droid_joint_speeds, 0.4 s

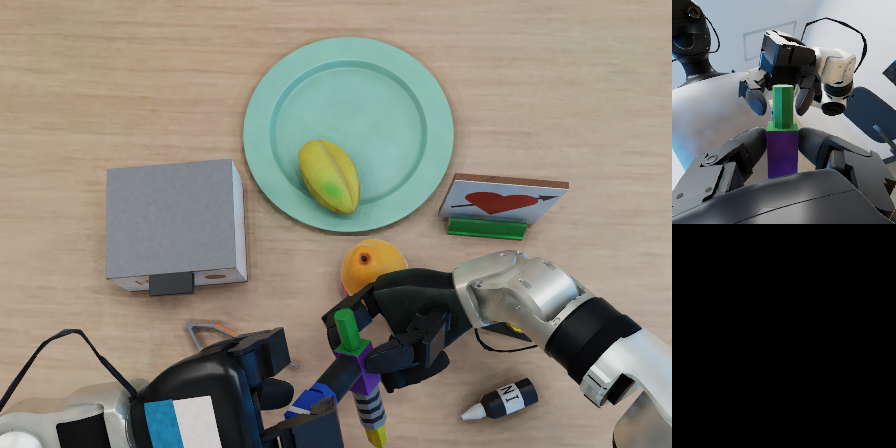R joints -55 -34 57 25 60 36 50, 184 4 164, -60 58 55, 26 79 -55, 23, tips -7 65 133, -8 96 127, -46 39 61. L joints -7 49 -2 -34 57 -49 24, 151 42 213, 25 -59 -77, -23 -80 55, 33, tips 4 63 125, 4 105 131, 44 45 57. Camera 145 10 728, 27 1 -96, -1 -100 -2

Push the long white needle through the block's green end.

[0.00, 0.00, 0.00, 0.00, 0.00, 0.00, 0.00, 0.98, 0.000, 0.000, 0.000, 0.000, 0.000, 0.000, 0.000, 0.000, 0.000, 0.00, 0.01, -0.01, -0.02, -0.01, 0.01, -0.02, 0.57, 0.000, 0.000, 0.000, 0.001, 0.002, 0.001, 0.000, 0.000, 0.000]
